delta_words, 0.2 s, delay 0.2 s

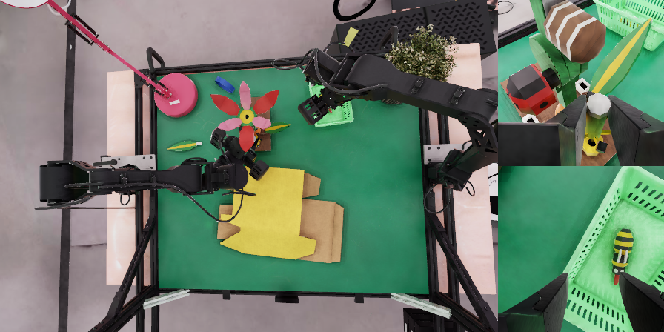R 118 756 211, -18 98 8, 80 10 59, 36. L -79 744 107, 52 57 64, 78 1 -63, 15. Camera 854, -12 99 4, 99 12 0

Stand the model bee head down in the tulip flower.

R right 11 down 8 away 6 tipnear 2 cw 4 tipright 5 close 1 L tipaway 0 close 15
